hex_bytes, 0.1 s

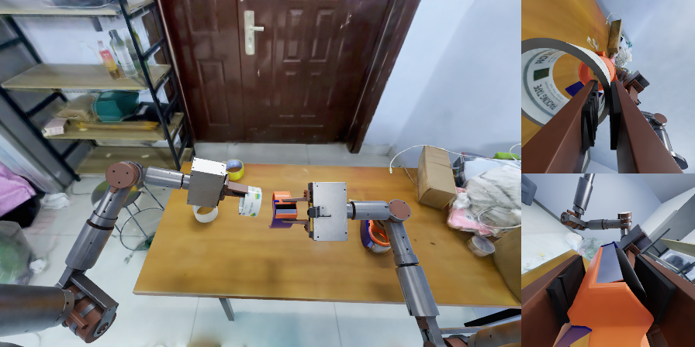R 69 482 332, -100 0 0, 0 -64 76, 43. L -51 493 405, 95 30 4, 30 -95 1, 9. Base. Head 0 46. Camera 714, 0 72 69, 100 0 0

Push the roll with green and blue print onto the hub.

800800800800800800FFF7FF814869800800800FFF800800800800800
